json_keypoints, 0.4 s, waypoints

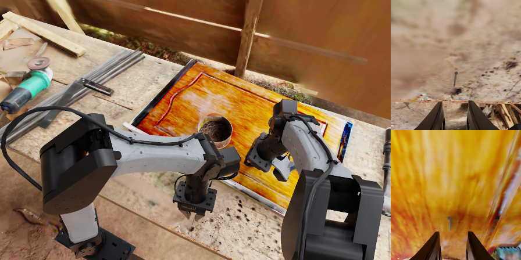R 395 -73 55, 3 34 -94, -99 11 1, 24. L 172 15 41, -34 -8 -94, 18 -98 2, 20. Camera 27 -60 691, 51 24 -82, 43 -90 0
{"right": {"points": [391.2, -113.2, 168.1, 416.8, -75.1, 55.0, 373.0, -70.4, 55.2]}, "left": {"points": [213.4, 25.2, 153.5, 176.0, -4.5, 41.6, 168.8, 35.3, 40.7]}}

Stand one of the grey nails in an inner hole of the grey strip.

{"right": {"points": [391.2, -113.0, 168.1, 416.3, -74.8, 55.0, 373.5, -70.3, 55.3]}, "left": {"points": [212.7, 18.4, 137.0, 173.2, -4.6, 24.4, 169.8, 34.2, 24.4]}}
